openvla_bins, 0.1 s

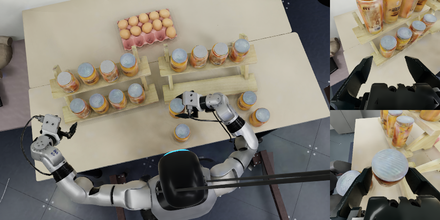R 49 -12 1194, -85 14 52, 0 -97 25, 63. L -358 40 1120, 26 -57 78, 95 31 -8, 74. Camera 1270, 0 -24 -97

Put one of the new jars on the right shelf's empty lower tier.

128 128 128 128 128 128 68 128 128 128 128 128 128 231
